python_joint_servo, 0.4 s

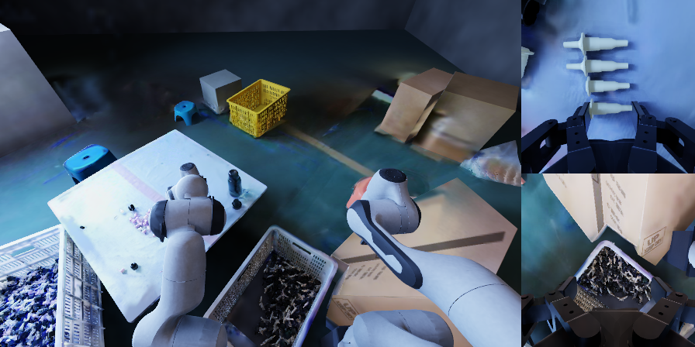R joints 1 -42 1 -154 -1 112 44, 326 -299 311, 0 -3 -100, -100 -5 0, 85. L joints -8 44 19 -99 -21 139 -23, 652 413 22, 0 -1 -100, 0 -100 1, 45. Camera -89 80 1114, 67 -1 -74, -2 -100 -1
right.servo_j([0.014, -0.725, 0.016, -2.684, -0.016, 1.957, 0.772])
right.gripper.move(0.085)
left.servo_j([-0.144, 0.759, 0.338, -1.733, -0.369, 2.426, -0.399])
left.gripper.move(0.045)

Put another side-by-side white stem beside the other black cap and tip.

left.servo_j([-0.149, 0.616, 0.403, -1.857, -0.346, 2.398, -0.343])
left.gripper.move(0.005)
